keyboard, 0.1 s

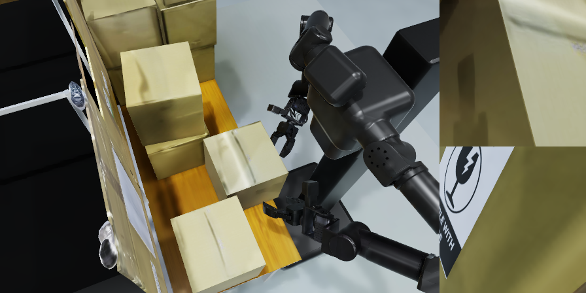R 234 1247 654, -44 49 -76, -34 69 64, 103. L 195 1141 416, -50 65 57, 86 38 34, 103. Camera 1356, 0 87 49, 100 0 0

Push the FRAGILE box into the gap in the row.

R> d1 f2 s7 k1 e1 l1
